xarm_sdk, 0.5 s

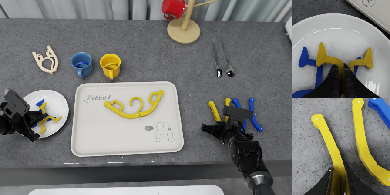R 266 -332 23, 62 -11 -77, -24 -97 -5, 12. L 309 291 38, 51 -46 -73, -70 -72 -3, 7. Camera 12 -16 745, 45 -7 -89, -5 -100 6
right.set_servo_cartesian([266.3, -332.1, 23.1, -176.3, -39.3, -16.1])
right.set_gripper_position(102)
left.set_servo_cartesian([308.6, 291.2, 38.2, -177.8, -43.4, -45.6])
left.set_gripper_position(60)

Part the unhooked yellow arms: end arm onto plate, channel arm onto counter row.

right.set_servo_cartesian([274.8, -335.6, 20.9, -178.8, -41.9, -12.8])
right.set_gripper_position(0)
left.set_servo_cartesian([307.0, 285.3, 33.6, -180.8, -44.2, -44.2])
left.set_gripper_position(0)
